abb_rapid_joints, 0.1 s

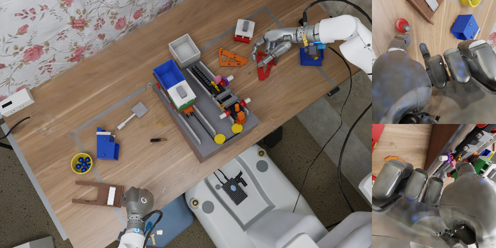R joints -51 -48 5 -115 0 -37 61, 511 -209 231, -24 72 -65, -82 21 53, 25, tips -61 -143 236, -57 -176 236, -29 -143 139, -8 -143 134, 11 -149 126. L joints 106 61 -40 -112 78 -43 4, 369 416 93, 30 39 -87, 80 -60 1, 21, tips -62 151 219, -61 181 221, -33 153 124, -12 156 120, 8 161 112. Camera 275 271 1205, 20 -14 -97, -58 -81 0
T_ROB_R: MoveAbsJ [-50.9,-48.4,5.0,-115.3,0.2,-36.9,60.8], vmax, fine, tool0;
T_ROB_R: g_MoveTo 25.4;
T_ROB_R: Set_thumb [-61.0,-143.4,235.7];
T_ROB_R: Set_index [-57.1,-176.3,235.8];
T_ROB_R: Set_middle [-29.1,-142.8,138.9];
T_ROB_R: Set_ring [-8.3,-143.4,134.2];
T_ROB_R: Set_little [11.4,-148.9,126.0];
T_ROB_L: MoveAbsJ [106.0,61.0,-39.9,-112.0,77.6,-43.3,3.9], vmax, fine, tool0;
T_ROB_L: g_MoveTo 20.8;
T_ROB_L: Set_thumb [-62.3,151.4,219.1];
T_ROB_L: Set_index [-61.4,181.3,220.5];
T_ROB_L: Set_middle [-33.0,153.4,123.7];
T_ROB_L: Set_ring [-11.5,155.7,119.6];
T_ROB_L: Set_little [8.1,161.4,112.4];

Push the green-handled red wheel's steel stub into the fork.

T_ROB_R: g_MoveTo 27.5;
T_ROB_R: Set_thumb [-60.9,-143.6,235.7];
T_ROB_R: Set_index [-57.0,-176.1,235.7];
T_ROB_L: MoveAbsJ [107.7,60.6,-41.0,-112.2,77.8,-42.5,3.7], vmax, fine, tool0;
T_ROB_L: g_MoveTo 23.0;
T_ROB_L: Set_thumb [-62.3,151.5,219.0];
T_ROB_L: Set_index [-61.3,180.9,220.4];
T_ROB_L: Set_middle [-33.0,153.5,123.6];
